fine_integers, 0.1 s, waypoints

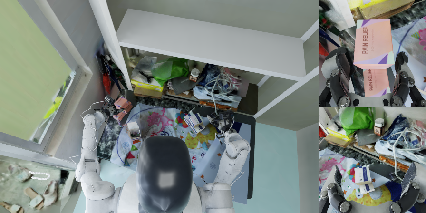R 457 -350 328, 93 25 -27, 25 -97 -4, 120. L 603 305 135, 70 -54 -47, -61 -79 0, 85. Camera 51 -7 1343, 41 1 -91, -1 -100 -1
45745,-35046,32804,-23548,-2608,-17736,12020,60298,30510,13467,23138,-7847,13874,8541

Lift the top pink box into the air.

45745,-35046,32804,-23548,-2608,-17736,12020,60417,30298,13305,23121,-7864,13897,1740
